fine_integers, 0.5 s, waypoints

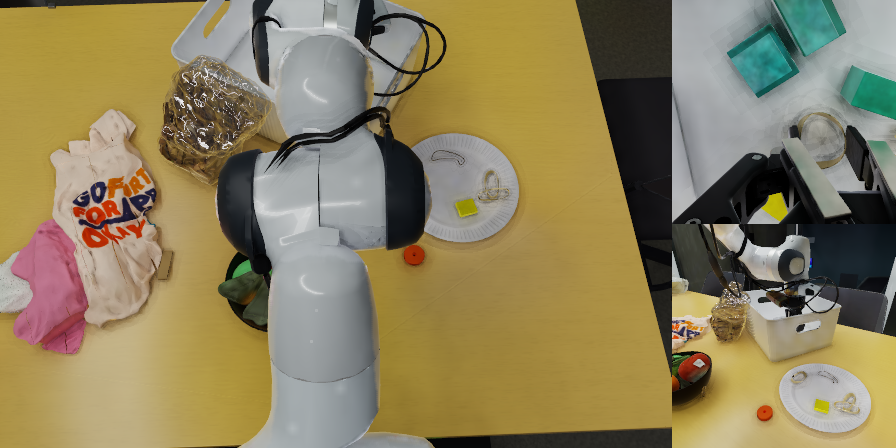R 710 -103 28, -1 0 -100, 64 77 0, 38. Camera -2 -5 1014, 40 -5 -92, -14 -99 0
71029,-10333,2777,-10596,-29519,12,3818

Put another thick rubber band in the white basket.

70831,-10306,3177,-10715,-29546,78,5253
